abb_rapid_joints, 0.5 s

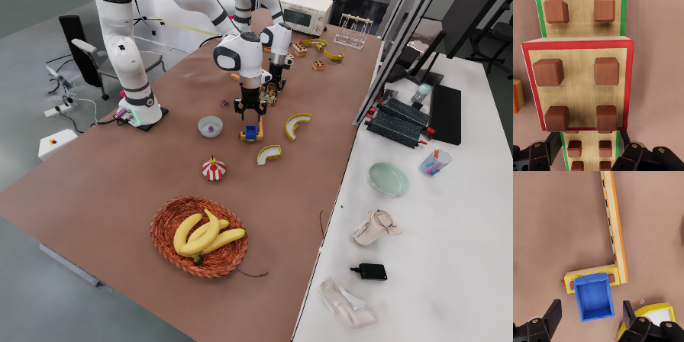R joints 53 11 -39 -134 9 147 -100, 520 -402 127, 8 0 -100, 94 33 7, 71. L joints -58 46 9 -95 -32 150 -119, 472 -29 14, 2 -26 -96, 100 7 0, 64. Camera 851 -1151 851, -20 55 -81, 90 43 7
T_ROB_R: MoveAbsJ [52.9,11.1,-38.7,-133.8,9.2,146.7,-100.4], vmax, fine, tool0;
T_ROB_R: g_MoveTo 70.8;
T_ROB_L: MoveAbsJ [-57.9,46.3,8.7,-94.7,-31.5,149.9,-119.0], vmax, fine, tool0;
T_ROB_L: g_MoveTo 63.8;

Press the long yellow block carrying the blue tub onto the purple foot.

T_ROB_R: MoveAbsJ [49.6,14.0,-36.4,-129.7,12.2,141.1,-112.5], vmax, fine, tool0;
T_ROB_R: g_MoveTo 70.0;
T_ROB_L: g_MoveTo 23.7;
